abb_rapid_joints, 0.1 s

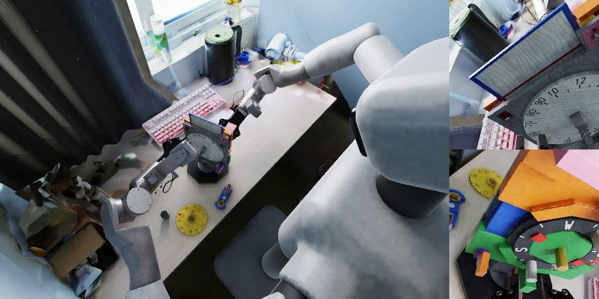R joints 88 38 -134 -71 44 -52 25, 434 -56 104, -4 91 -42, 83 27 49, 23. L joints -19 44 25 -103 -7 -5 -50, 458 70 194, 35 -87 -35, -82 -10 -57, 13. Camera 91 256 798, 37 -36 -85, -69 -72 0
T_ROB_R: MoveAbsJ [88.1,38.3,-134.0,-70.9,43.6,-51.7,25.2], vmax, fine, tool0;
T_ROB_R: g_MoveTo 22.8;
T_ROB_L: MoveAbsJ [-18.6,44.1,25.0,-102.7,-7.0,-4.6,-49.8], vmax, fine, tool0;
T_ROB_L: g_MoveTo 13.3;

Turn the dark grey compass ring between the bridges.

T_ROB_R: MoveAbsJ [85.5,39.7,-129.6,-71.0,42.5,-50.1,26.6], vmax, fine, tool0;
T_ROB_R: g_MoveTo 23.9;
T_ROB_L: g_MoveTo 13.4;
